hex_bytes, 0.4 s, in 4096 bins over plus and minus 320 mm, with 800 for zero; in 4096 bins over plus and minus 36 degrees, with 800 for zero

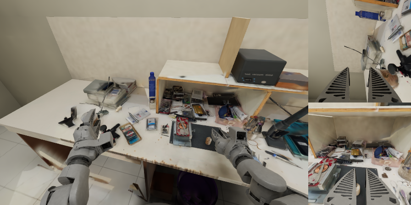R 328 509 437, 11 40 91, 99 0 -12, 28. L -278 401 435, -20 9 98, 12 99 -7, 58. Base. Camera 633, 0 59 81, 100 0 0

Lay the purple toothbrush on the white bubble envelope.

73791777B79E786867C36800800800800800800822800800800
